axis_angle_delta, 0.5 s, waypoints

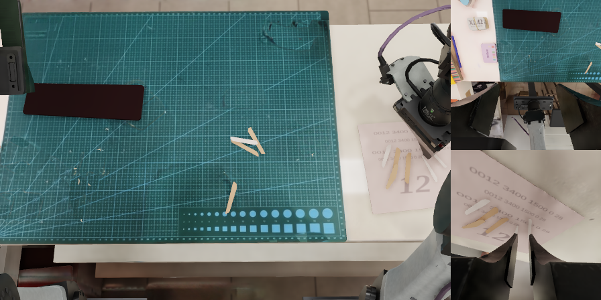R 282 -352 31, -1 0 -100, 57 -82 -1, 17. L 273 275 306, 45 -1 -89, 1 -100 2, 87. Camera -6 -10 850, 33 1 -94, -1 -100 -1

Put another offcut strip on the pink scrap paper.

right position: -2.8 12.2 1.5; rotation: -0.01 0.00 -1.00 16.4; gripper: 1.7
left position: 0.0 0.0 0.0
